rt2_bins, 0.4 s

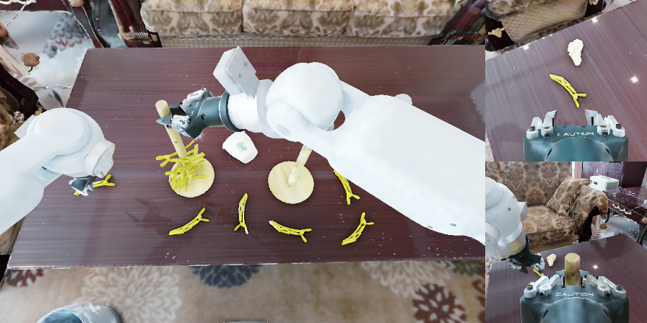R 610 152 297, 31 81 -50, 93 -36 0, 22. L 551 358 113, 17 35 -92, 91 -41 1, 50. Camera 302 0 707, 45 -1 -89, -1 -100 1

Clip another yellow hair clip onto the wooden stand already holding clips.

0 128 128 128 128 128 128 234 152 134 99 128 128 229 128
